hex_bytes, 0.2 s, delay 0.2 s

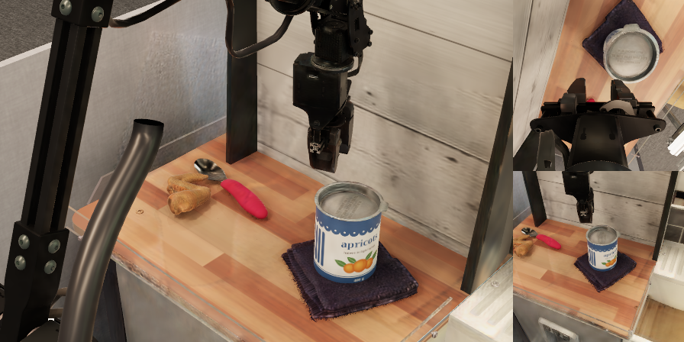R 72 433 691, 2 100 1, -37 1 -93, 28. Camera 549, 0 55 83, 100 0 0

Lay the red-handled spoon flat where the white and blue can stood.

6757EB92E7E0809A9C188
